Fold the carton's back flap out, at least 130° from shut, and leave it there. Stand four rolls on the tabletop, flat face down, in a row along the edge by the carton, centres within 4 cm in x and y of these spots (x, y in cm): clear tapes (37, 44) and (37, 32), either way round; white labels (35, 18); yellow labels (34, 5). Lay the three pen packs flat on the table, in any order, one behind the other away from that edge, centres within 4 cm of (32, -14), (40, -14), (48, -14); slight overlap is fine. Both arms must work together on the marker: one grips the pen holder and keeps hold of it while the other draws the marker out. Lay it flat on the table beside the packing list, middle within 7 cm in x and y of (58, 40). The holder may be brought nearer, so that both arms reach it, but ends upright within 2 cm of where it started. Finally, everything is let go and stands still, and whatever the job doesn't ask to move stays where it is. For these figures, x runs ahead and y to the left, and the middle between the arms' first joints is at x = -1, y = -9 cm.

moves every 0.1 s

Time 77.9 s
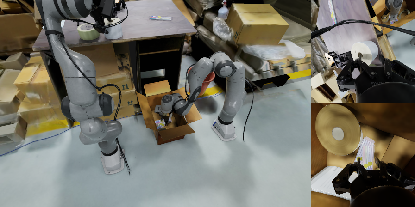C549 R516792445498600509555508417058e601647458 L436594467514583554479556420068e423635365

R498514499 L500503503499499501506
R499505501 L500496501500500500505
L499487500502500499500
R499499500500500500460 L495484480504500499500
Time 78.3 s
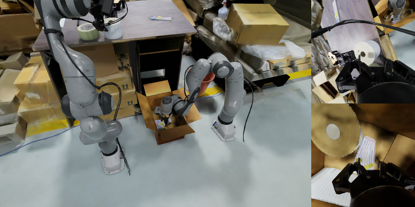C549 R516795445498600509555509417057e598648459 L436589467515581557480559422074e423635365

R499498500500500500460 L491488462505500499500
R500499500500500500460 L488496450505500499500
R501499499500500500460 L489505454504500498500
R501500499500500500460 L493509472
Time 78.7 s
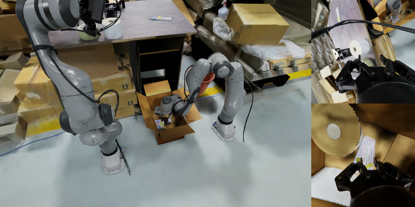C549 R516795445498600509555509417043e598648459 L431586448516575564482566427074e425638351

R501500500500500500460 L495508482501500499500
R500500500500500500460 L499506494
L500505499
L500504502
